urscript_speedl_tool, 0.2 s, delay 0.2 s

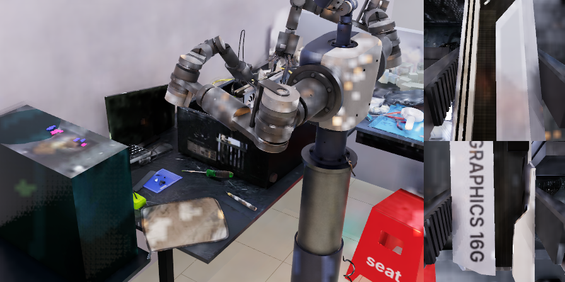R 280 881 2176, -24 92 -29, -77 0 63, 52. L 169 878 2040, 42 75 51, 77 0 -64, 52. Camera 1222, 0 48 88, 100 0 0

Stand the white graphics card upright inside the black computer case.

speedl(in_tool([-0.023, -0.001, 0.055, 0.00, 0.00, 0.00]), a=5) # right
rq_move(135) # right
speedl(in_tool([-0.040, 0.001, 0.043, 0.00, 0.00, 0.00]), a=5) # left
rq_move(135) # left
